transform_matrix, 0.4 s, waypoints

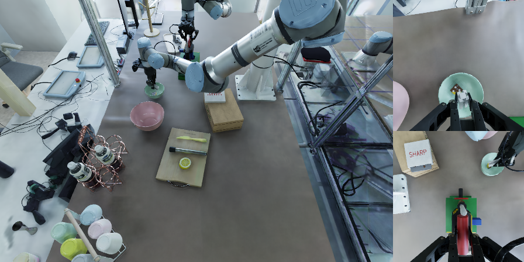R 470 -166 247, 0 0 -100, 99 -14 0, 27. L 701 79 80, 0 0 -100, -14 -99 0, 28. Camera 397 1114 1000, 1 -59 -81, -100 -2 1
right matrix: 0.139 0.990 -0.001 0.470 0.990 -0.139 0.000 -0.166 0.000 0.000 -1.000 0.247; gripper: 0.027
left matrix: 0.990 -0.144 -0.001 0.701 -0.144 -0.990 -0.004 0.079 -0.001 0.004 -1.000 0.080; gripper: 0.028

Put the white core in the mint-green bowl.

right matrix: 0.133 0.991 -0.001 0.470 0.991 -0.133 0.003 -0.165 0.003 -0.001 -1.000 0.248; gripper: 0.000
left matrix: 0.989 -0.146 0.003 0.703 -0.146 -0.989 -0.003 0.079 0.004 0.003 -1.000 0.068; gripper: 0.000
